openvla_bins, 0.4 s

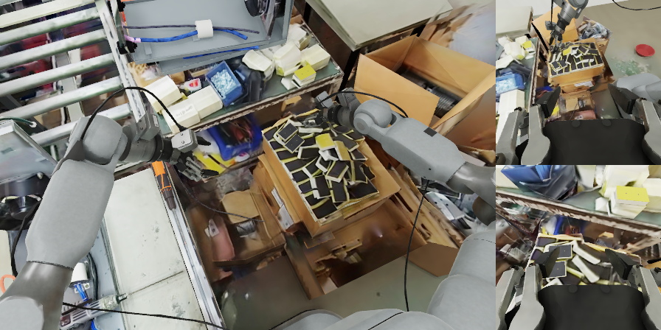R 213 -183 1155, -42 -16 90, 78 -57 26, 86. L -90 -16 852, 68 13 72, 28 87 -42, 85. Camera 1012, 0 -44 -90

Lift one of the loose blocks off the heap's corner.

124 170 123 117 132 117 219 128 128 128 128 128 128 217
